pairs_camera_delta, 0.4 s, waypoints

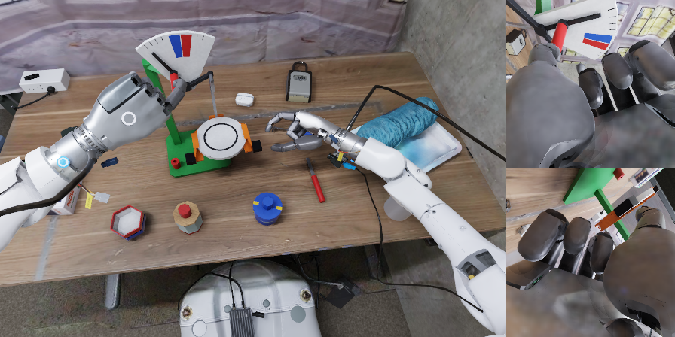R 52 -77 780, -88 39 26, 23 85 -48, 46, tips -48 -137 237, -46 -193 238, -14 -136 142, 7 -136 145, 23 -142 130. L -161 -143 559, 10 -62 78, 70 -52 -50, 34, tips -37 143 231, -38 188 233, -12 139 144, 10 141 147, 28 145 133. Camera 788, 0 -50 -86

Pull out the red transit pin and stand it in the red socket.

R: position x=+0 y=+0 z=+0 rotation rx=+0.0 ry=-0.1 rz=-0.1 grip=+1 thumb thumb_x=+0 thumb_y=+0 thumb_z=+0 index index_x=+0 index_y=+1 index_z=+0 middle middle_x=+0 middle_y=+0 middle_z=+0 | L: position x=+11 y=+10 z=+8 rotation rx=+3.7 ry=-0.7 rz=-2.9 grip=-1
